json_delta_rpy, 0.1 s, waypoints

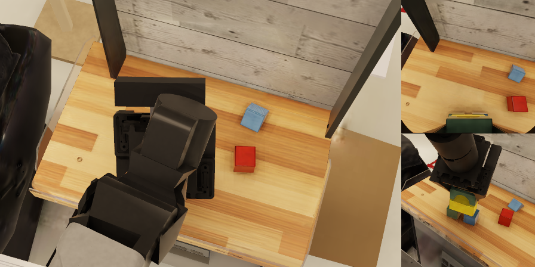R 231 -2 82, 62 17 -77, 28 -96 0, 61. Camera 40 -103 753, 35 11 -93, 30 -96 0

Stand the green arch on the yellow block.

{"arm": {"position": {"x": -0.8, "y": 0.5, "z": -0.8}, "rotation": {"roll": 0.2, "pitch": 0.4, "yaw": -0.2}, "grip": 1.00}}
